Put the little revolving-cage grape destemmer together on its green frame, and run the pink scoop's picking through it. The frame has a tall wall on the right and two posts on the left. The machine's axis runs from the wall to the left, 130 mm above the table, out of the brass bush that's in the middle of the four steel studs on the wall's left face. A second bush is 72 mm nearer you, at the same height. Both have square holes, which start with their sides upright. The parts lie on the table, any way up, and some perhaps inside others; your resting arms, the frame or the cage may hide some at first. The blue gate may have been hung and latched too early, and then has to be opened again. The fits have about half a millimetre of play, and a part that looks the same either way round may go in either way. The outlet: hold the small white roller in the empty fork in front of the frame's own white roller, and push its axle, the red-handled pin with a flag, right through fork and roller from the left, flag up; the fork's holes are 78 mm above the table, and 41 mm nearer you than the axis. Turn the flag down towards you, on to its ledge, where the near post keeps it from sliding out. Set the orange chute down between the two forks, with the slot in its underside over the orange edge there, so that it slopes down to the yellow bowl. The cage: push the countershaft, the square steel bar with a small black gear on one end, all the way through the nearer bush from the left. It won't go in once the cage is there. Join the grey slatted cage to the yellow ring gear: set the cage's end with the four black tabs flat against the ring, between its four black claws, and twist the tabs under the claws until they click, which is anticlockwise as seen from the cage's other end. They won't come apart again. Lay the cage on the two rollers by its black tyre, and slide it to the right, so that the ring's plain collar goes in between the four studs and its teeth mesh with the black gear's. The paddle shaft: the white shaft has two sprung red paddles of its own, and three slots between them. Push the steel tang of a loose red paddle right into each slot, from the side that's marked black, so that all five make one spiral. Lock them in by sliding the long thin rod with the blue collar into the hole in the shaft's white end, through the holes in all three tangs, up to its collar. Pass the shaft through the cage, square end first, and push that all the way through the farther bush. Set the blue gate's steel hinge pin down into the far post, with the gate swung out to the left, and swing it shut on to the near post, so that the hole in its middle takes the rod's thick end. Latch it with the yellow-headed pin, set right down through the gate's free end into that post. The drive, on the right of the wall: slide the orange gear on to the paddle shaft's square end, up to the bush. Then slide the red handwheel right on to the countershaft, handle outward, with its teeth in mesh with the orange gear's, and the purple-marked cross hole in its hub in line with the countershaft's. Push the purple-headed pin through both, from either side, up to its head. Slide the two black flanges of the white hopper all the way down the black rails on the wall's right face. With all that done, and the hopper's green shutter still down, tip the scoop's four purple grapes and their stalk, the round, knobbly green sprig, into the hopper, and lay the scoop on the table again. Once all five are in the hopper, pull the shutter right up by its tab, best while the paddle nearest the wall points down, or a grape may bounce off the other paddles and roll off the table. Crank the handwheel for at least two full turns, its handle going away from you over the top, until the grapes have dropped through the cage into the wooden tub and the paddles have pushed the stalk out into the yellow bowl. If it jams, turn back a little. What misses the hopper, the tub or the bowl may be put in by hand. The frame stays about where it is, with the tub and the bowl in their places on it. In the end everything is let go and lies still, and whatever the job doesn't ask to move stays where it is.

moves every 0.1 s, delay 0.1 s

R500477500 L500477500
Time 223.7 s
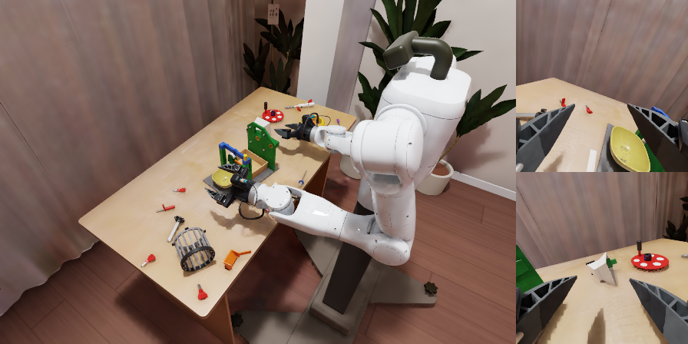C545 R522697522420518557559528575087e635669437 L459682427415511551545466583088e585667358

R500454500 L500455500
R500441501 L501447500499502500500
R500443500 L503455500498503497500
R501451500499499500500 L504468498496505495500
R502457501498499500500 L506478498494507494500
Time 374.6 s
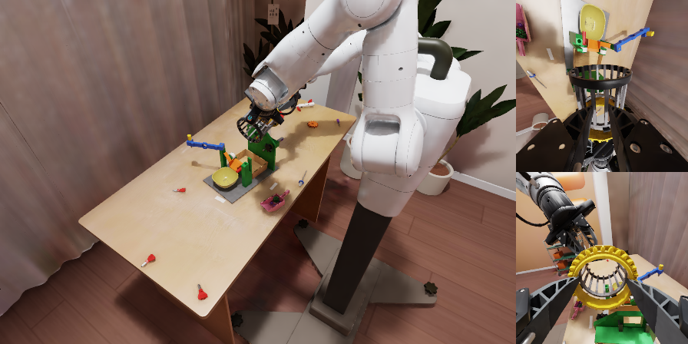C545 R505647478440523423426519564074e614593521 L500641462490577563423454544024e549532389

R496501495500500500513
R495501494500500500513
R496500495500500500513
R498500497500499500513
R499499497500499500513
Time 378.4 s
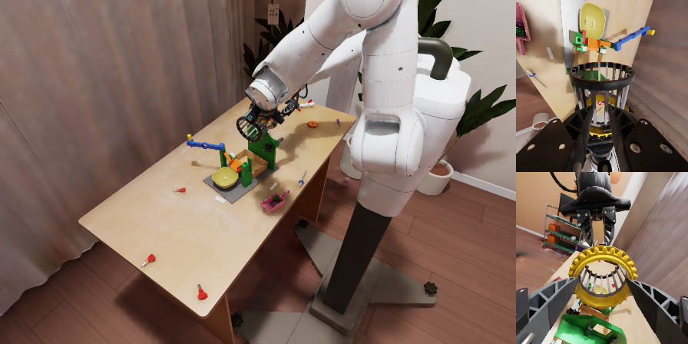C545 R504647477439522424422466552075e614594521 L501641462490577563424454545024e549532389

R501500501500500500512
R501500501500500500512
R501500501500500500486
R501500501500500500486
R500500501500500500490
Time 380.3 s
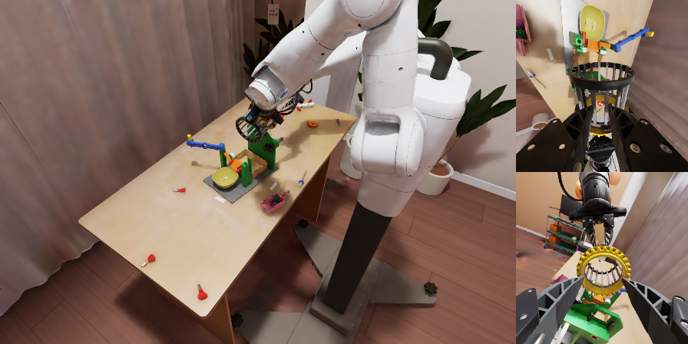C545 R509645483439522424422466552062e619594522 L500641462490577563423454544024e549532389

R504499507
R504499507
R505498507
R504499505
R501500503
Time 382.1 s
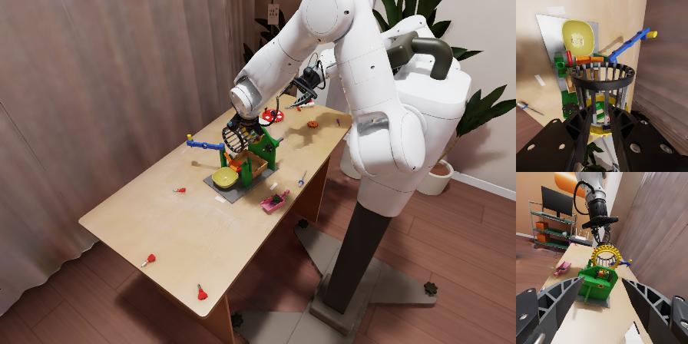C545 R525655508429528436430477568062e635597520 L488659468491583554434454560024e534544402

R518514529498508495500 L504518507
R518514528498508495500 L503516503
R518514529499508495500 L503514501e488506499
R519515529499507495500 L502514501e487506497
R519514529499507495500 L502513501
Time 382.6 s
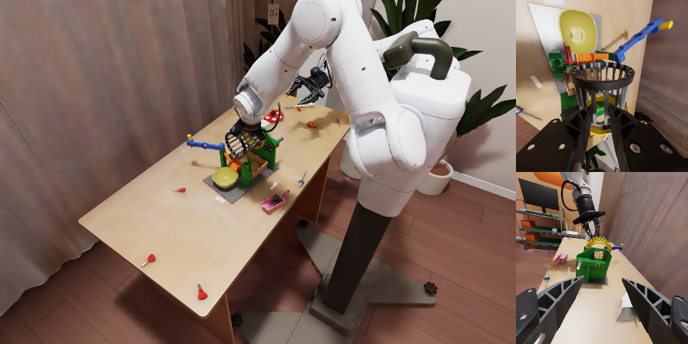C545 R534662522423533445438485577062e641600519 L489666470490584554435454560024e531548405

R517514527499507495500 L501512500
R511509517499505497500 L501508499
R509508513499504498500 L500504499
R510508514499504498500 L500502499
R510508514499504497500 L500502499e495500496
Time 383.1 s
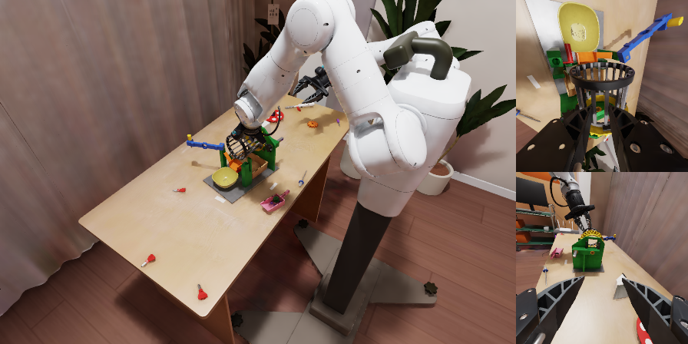C545 R540666531421536451444489582062e643601518 L489669471491584554435454560024e529550406

R508506511499503498500 L500502499e494500495
R506505508499502498500
R505505507
R504504506500502499500
R503504506e503504499
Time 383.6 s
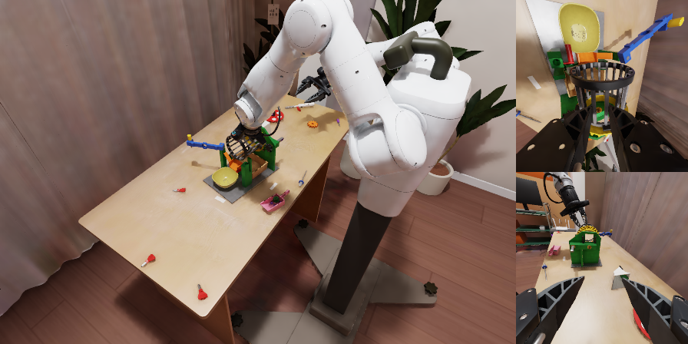C545 R543669536420538454447491584062e643601518 L489669470491584554435454560024e528550405

R504504506500502499500
R504503506
R503502503
hold
hold
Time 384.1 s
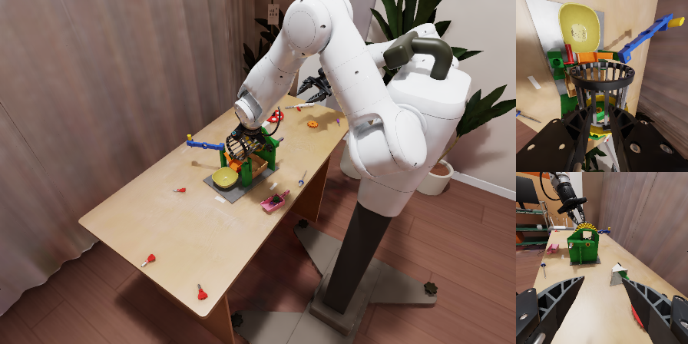C545 R545670538419538455449492585062e644602518 L489669470491584554435454560024e528550405

hold
L500503500
L500506500
L500506500499500501490
L499506500
L499506501
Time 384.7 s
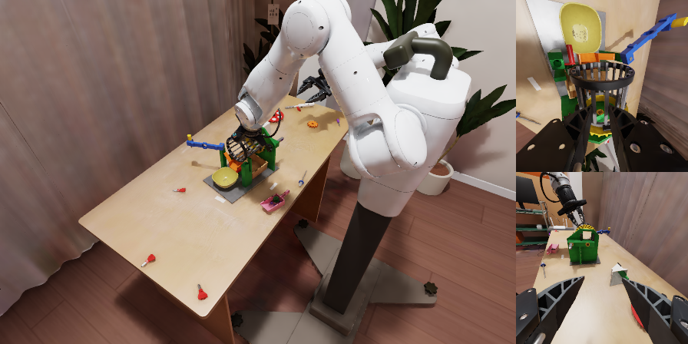C545 R545670538419538455449492586062e644602518 L489672470490584553435454561024e527551405

L500506500
L499503500
hold
hold
hold
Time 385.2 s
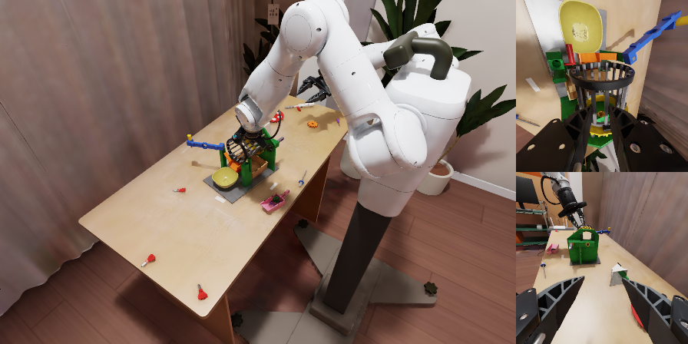C545 R545670538419538455449492585062e644602518 L489673471490584553435454561024e526552406

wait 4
L500502500
L500505500
L501504500
L501501501
L502500502
L503500503
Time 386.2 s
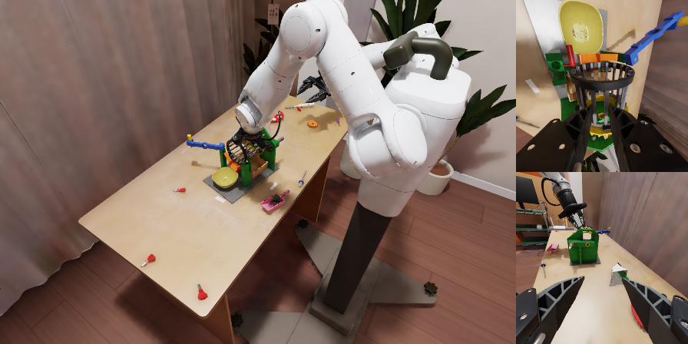C545 R545670538419538455449492585062e644602518 L489674471490584553435454561024e526553407

L504500504
L505500505
L505500505e497499496
L505499505e496499496
L504499503
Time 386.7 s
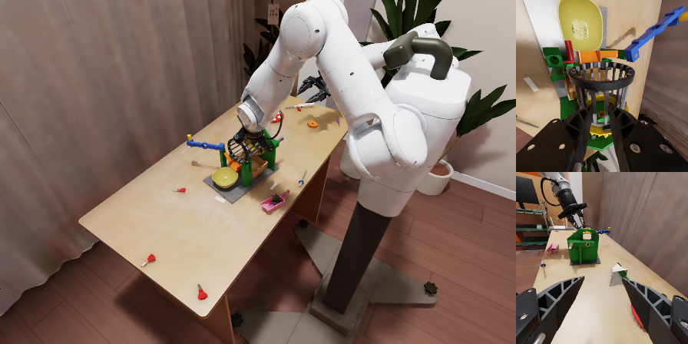C545 R545670538419538455449492585062e644602518 L491674472489584552435454561024e526553407

L503499502
L500500500
hold
hold
hold
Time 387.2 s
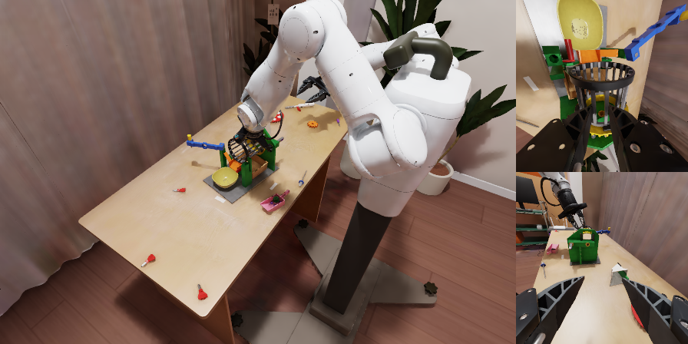C545 R545670538419538455449492585062e644602518 L491674472490584553435454561024e526553406

hold
L502500502
L503500503
L503500503
L500500500
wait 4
L500499500499500501490
L501499500498500502490
L501498500498500503490
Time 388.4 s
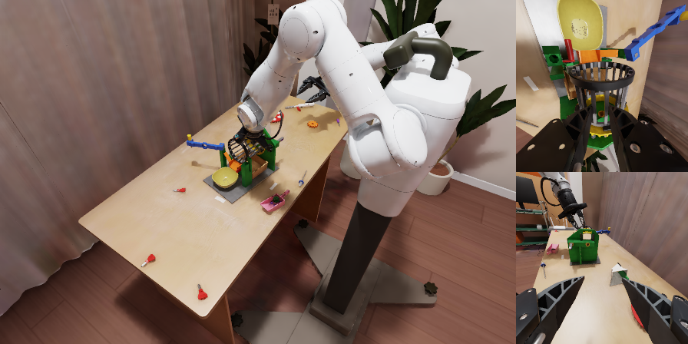C545 R545670538419538455449492585062e644602518 L491674472489585552436454561024e526553406

L501497500498500503490
hold
Le498499497
Le497500497
hold
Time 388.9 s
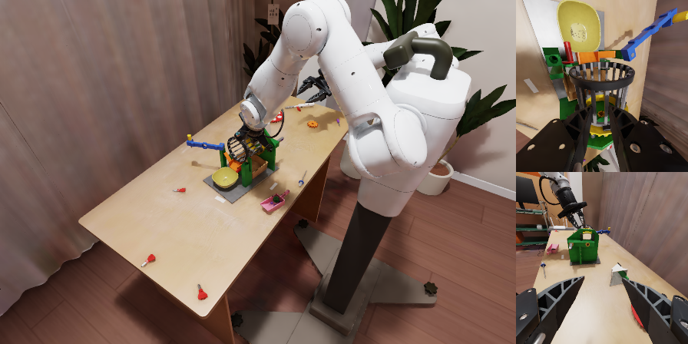C545 R545670538419538455449492585062e644602518 L491674472486585551437453562024e527552407

hold
L502501502
L504501504
L504500504
L503500504
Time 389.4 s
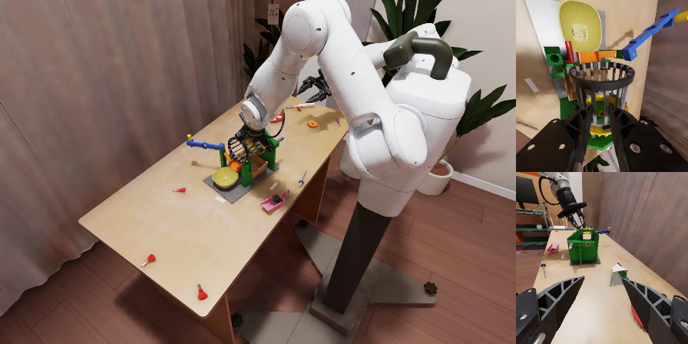C545 R545670538419538455449492585062e644602518 L491674472486585550437453562024e527552407

L503500503
L503500503
L503500504
L503500504
L500500500500500500490
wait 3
L502500502
L504500504
L504500504
L503500504
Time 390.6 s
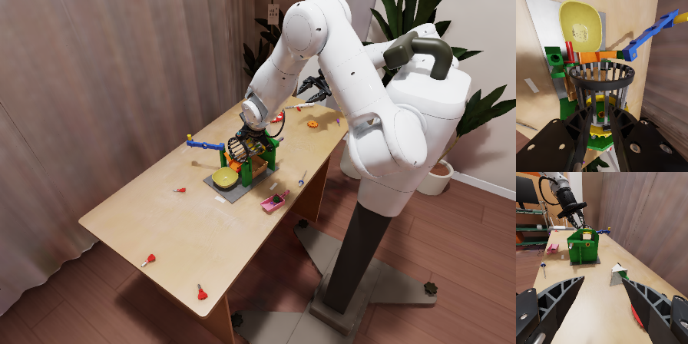C545 R545670538419538455449492585062e644602518 L491674472485586549436454562024e528552407

L500500500500500500490
hold
hold
hold
L500499500
L499499499501501499490
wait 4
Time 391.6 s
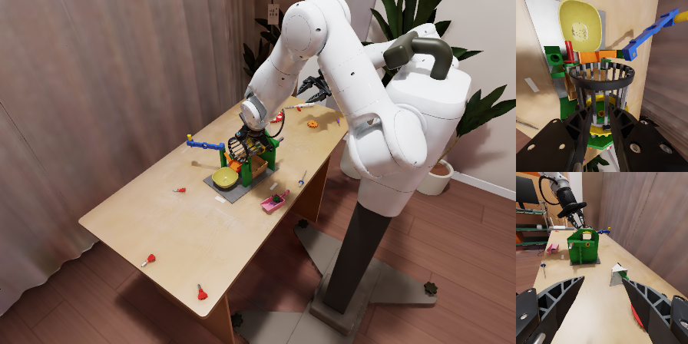C545 R545670538419538455449492585062e644602518 L491674472487585550437454562024e527552407

L501500501
L503500503
L504500504
L503500503
L503499503
L503499503
L503499503
L503499503
L503499503
L503499503
L503499503
L503499503
L504499504
L504499504
L504499504
